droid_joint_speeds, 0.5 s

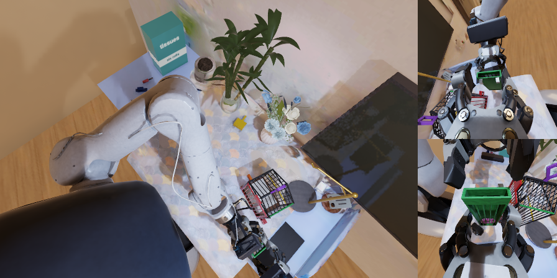R joints 15 -33 -46 -85 -69 -40 -60, 353 -164 213, -17 94 -30, 96 23 16, 68. L joints -38 -90 52 -117 -16 28 35, 336 -159 289, 32 -89 -33, -91 -20 -36, 60. Camera 230 -11 1020, 15 33 -93, 91 -41 0

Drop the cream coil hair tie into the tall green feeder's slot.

[0.00, 0.00, 0.00, 0.00, 0.00, 0.00, 0.00, 0.57, -0.29, 0.13, 0.11, -0.35, 0.07, -0.07, -0.18, 0.40]
